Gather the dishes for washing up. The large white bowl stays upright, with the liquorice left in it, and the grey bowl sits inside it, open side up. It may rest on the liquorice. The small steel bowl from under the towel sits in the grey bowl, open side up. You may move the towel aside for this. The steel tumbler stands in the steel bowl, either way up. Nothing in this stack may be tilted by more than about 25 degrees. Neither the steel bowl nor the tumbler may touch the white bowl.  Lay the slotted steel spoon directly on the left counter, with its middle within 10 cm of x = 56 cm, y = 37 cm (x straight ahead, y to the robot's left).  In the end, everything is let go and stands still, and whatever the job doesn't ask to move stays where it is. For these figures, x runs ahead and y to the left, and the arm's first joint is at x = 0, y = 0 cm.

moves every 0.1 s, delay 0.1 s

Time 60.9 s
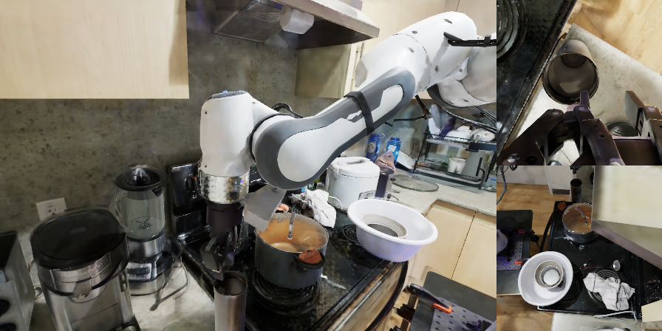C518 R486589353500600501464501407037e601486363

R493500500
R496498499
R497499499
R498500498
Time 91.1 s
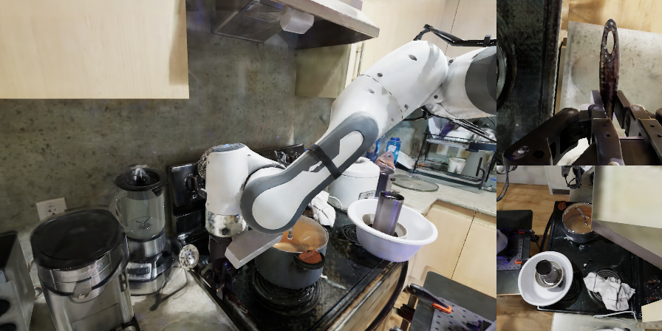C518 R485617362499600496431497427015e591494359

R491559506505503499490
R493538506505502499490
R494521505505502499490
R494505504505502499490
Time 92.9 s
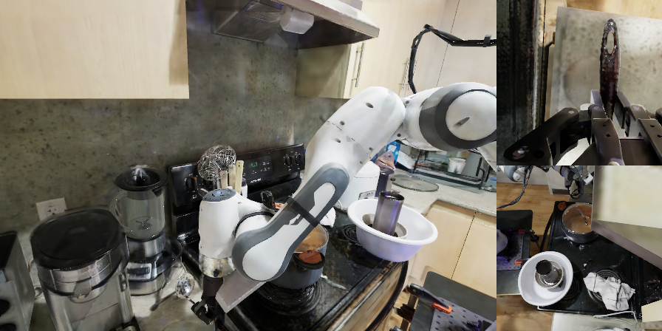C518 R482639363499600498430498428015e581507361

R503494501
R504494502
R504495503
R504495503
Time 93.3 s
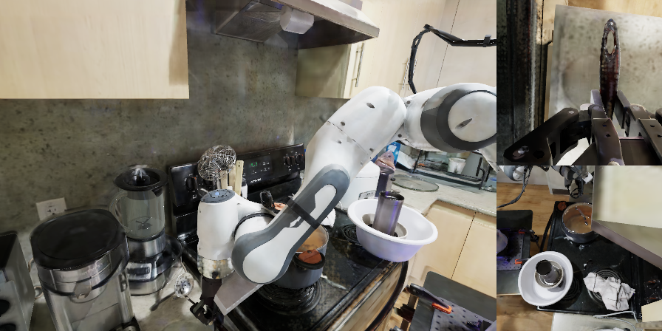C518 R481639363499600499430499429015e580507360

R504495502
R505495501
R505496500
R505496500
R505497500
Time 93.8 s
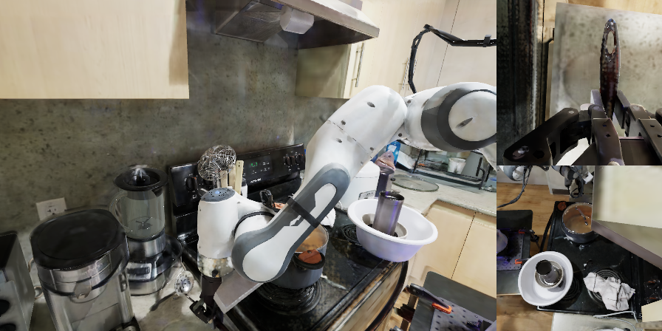C518 R481638363499600499430499429015e580507360

R506498500
R506498500
R506504500
R506510500
R506520500
R505529499
R504532498
R500532498
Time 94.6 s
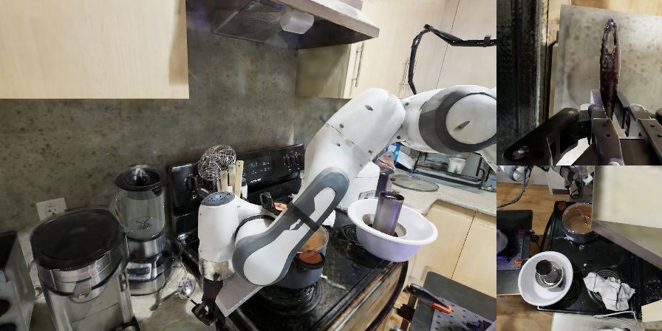C518 R483643363501600500430500429015e580509360

R497526499
R495521500
R494514500
R493509500
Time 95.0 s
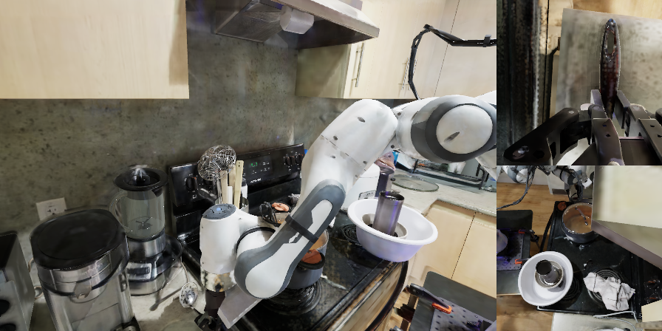C518 R484648363501600500430501429015e578512360

R494506499
R494505499
R495506499
R495506500
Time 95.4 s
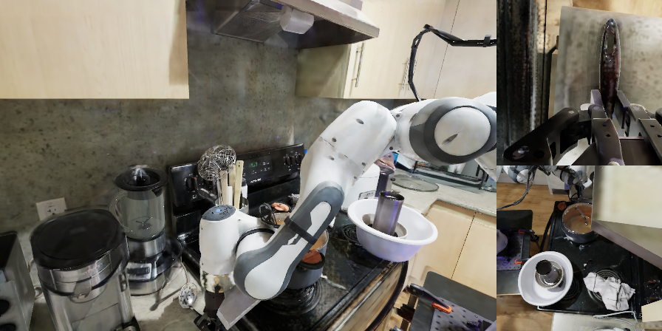C518 R483649363501600500430500429015e578512360

R496506500
R496506500
R496506499
R496506499
R496506499
R496506500
R497505500
R498503500
hold
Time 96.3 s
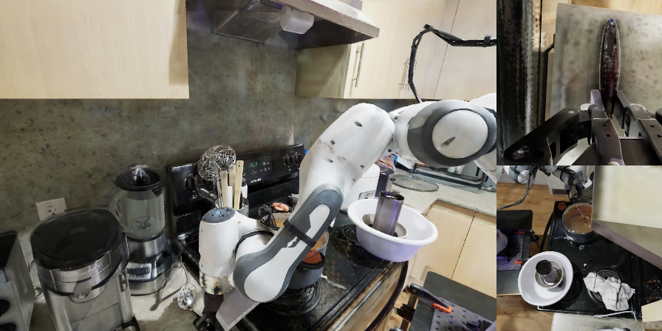C518 R483650363500600500430500429015e577513360

hold
hold
R500501500500500500522
R500501500500500500522
R500501500500500500522
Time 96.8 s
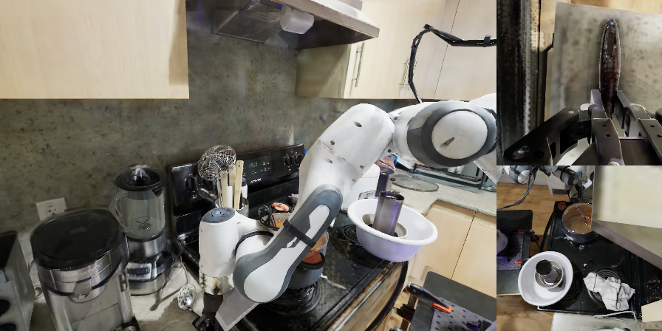C518 R482650363500600500430500429019e577514360

R500500500500500500512
hold
hold
hold
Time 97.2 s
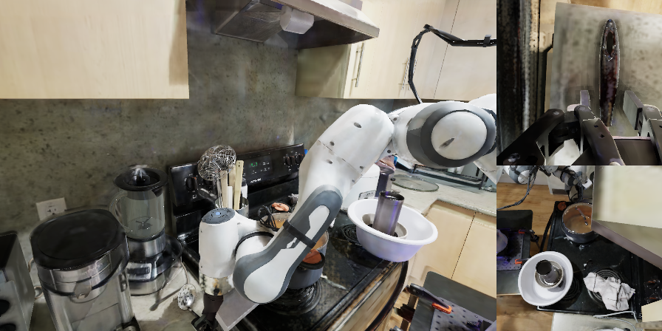C518 R482650363500600500430500429036e577514360

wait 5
R500493501
R500487500
R501472500
R502458500
R505441499
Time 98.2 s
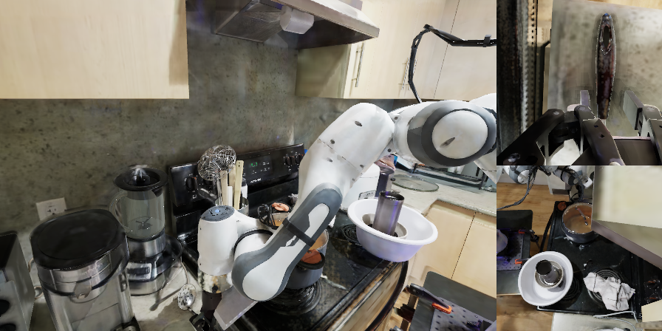C518 R481648364498600500430499429036e578513360

R509429497
R513431495499500497500
R516437494498500497500
R519454494497501497500
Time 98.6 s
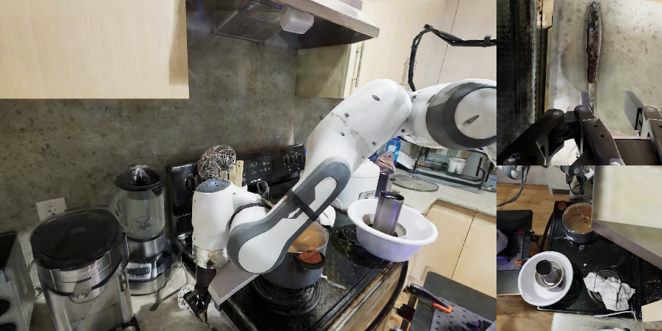C518 R477628365497600503430500429036e582504359

R519469494496501497500
R519483494496500497500
R518492494496500497500
R517496493496500497500
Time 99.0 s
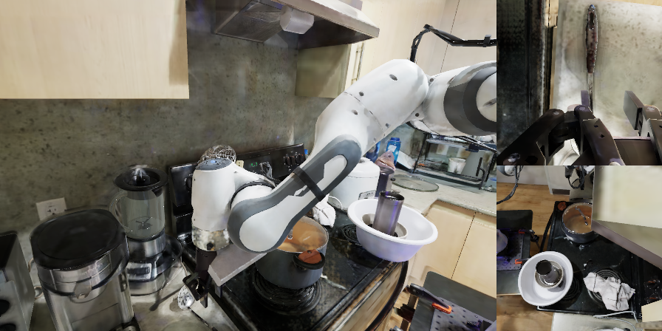C518 R478621365498600503429501429036e585500358

R516496493496500497500
R515495493496500497500
R514495494496500497500
R514494494496500497500
R513494494496500498500
R513494493496500498500
R513494493496500498500
R513494493496500498500
R513494494496500498500
R513494494496500498500
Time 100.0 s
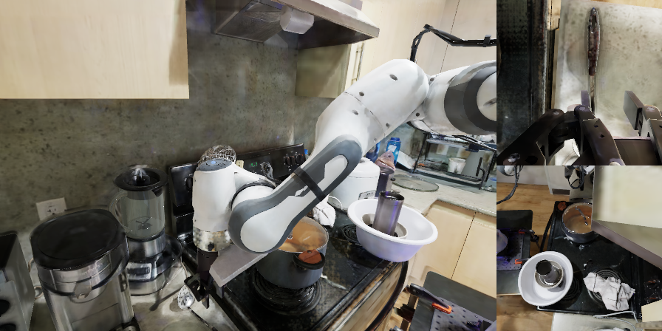C518 R479622364498600503429501429036e585499358

R512494495497499498500
R511495496498499498500
R510496496498499498500
R510496496498499498500
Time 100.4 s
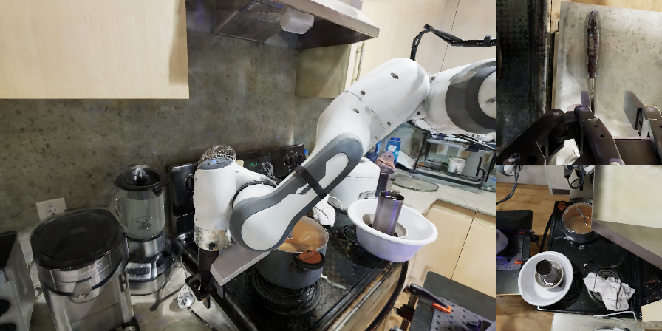C518 R480621364499600502429500430036e586499358

R510496496498499498500
R510496496498499498500
R510496496498499498500
R508496497
R506496499
R503498500
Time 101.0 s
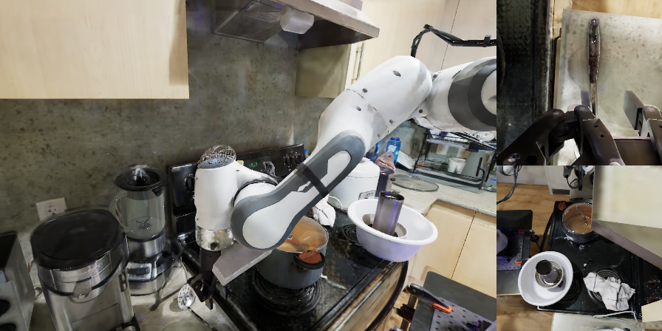C518 R482621363500600501429501430036e587498358

hold
hold
hold
hold
hold
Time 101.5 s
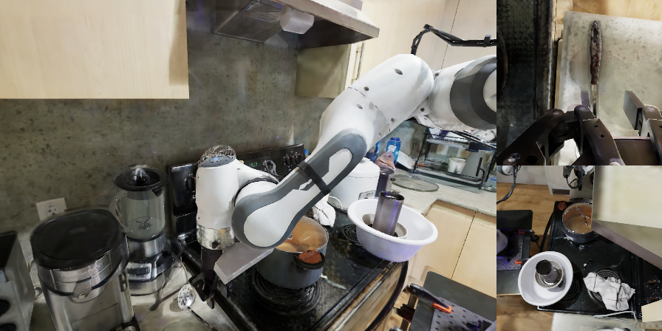C518 R482620363501600501429501429036e587497358

hold
hold
hold
hold
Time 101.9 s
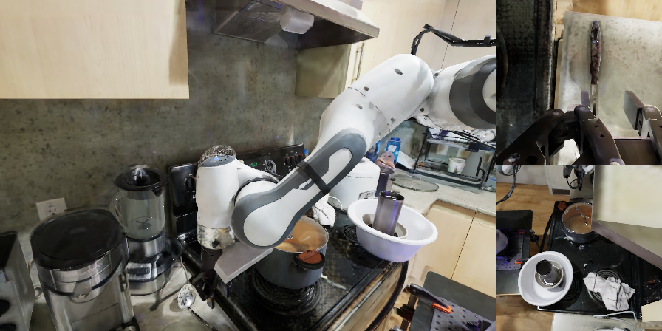C518 R482620363501600500430501429036e587497358

hold
hold
hold
hold
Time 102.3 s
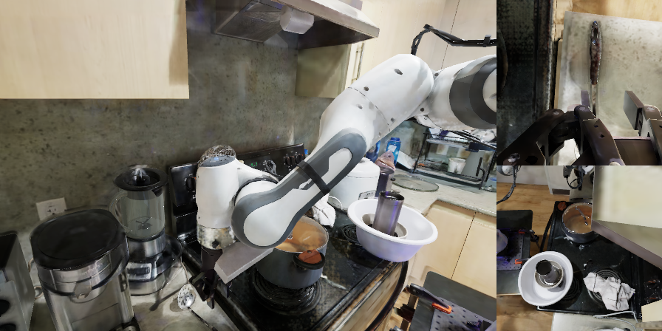C518 R482620363501600500430501429036e587497358

hold
hold
hold
hold
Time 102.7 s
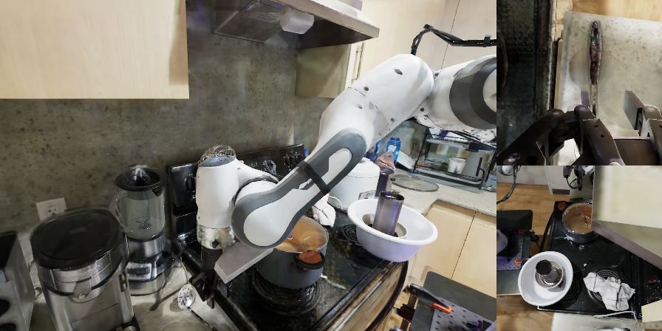C518 R482620363501600500430501429036e587497358

hold
hold
hold
hold
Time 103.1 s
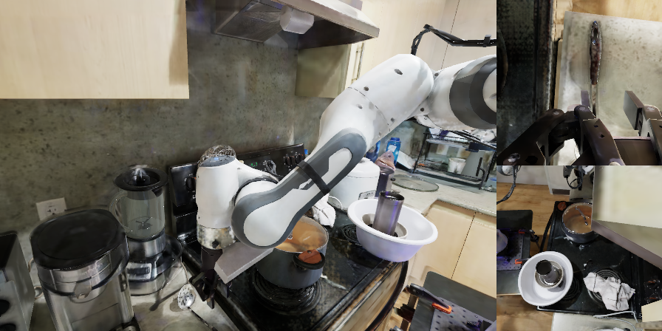C518 R482620363501600500430501429036e587497358

done
